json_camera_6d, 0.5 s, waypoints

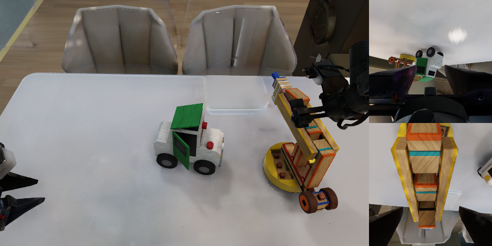R 295 -13 636, -11 20 97, -98 13 -14, 83. L -309 142 568, 69 8 72, -58 -53 62, 52. Camera 702, 0 -64 -76
{"right": {"position": [0.295, -0.013, 0.636], "rotation": [0.152, 0.971, -0.182, -0.982, 0.128, -0.139], "gripper": 0.083}, "left": {"position": [-0.309, 0.142, 0.568], "rotation": [-0.432, 0.844, 0.317, -0.582, -0.530, 0.617], "gripper": 0.052}}

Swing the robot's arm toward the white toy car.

{"right": {"position": [0.299, -0.018, 0.647], "rotation": [0.147, 0.975, -0.165, -0.985, 0.130, -0.110], "gripper": 0.084}, "left": {"position": [-0.309, 0.142, 0.568], "rotation": [-0.431, 0.845, 0.317, -0.582, -0.529, 0.618], "gripper": 0.052}}
